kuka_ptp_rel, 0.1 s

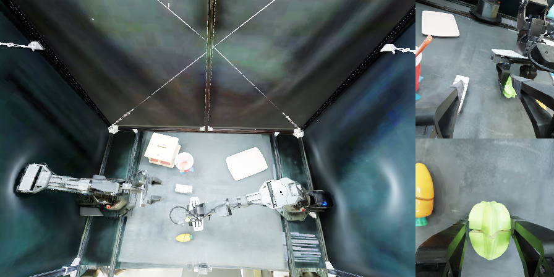R joints 9 29 0 1 32 -2, -92 80 35, -10 45 -89, 98 18 -2, 42. L joints 0 -46 81 -10 -19 -7, 12 192 173, 4 -96 -27, -96 -11 27, 59. Camera -167 6 1123, 44 -1 -90, 1 -100 2

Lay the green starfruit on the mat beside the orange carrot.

R: PTP_REL {A1 -0.05, A2 0.09, A3 -0.28, A4 0.32, A5 0.43, A6 -0.55}
R: GRIP(59.0)
